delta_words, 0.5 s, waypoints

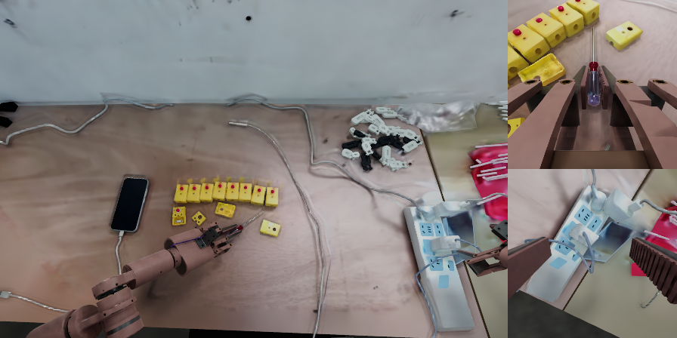R 442 638 103, 0 96 29, 81 -17 56, 81. L -89 766 154, 59 69 42, 59 0 -81, 12. Camera 787, -4 92 40, 100 4 0

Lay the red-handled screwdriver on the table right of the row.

R tipaway 0 L right 9 up 36 near 2 tipaway 0 close 12
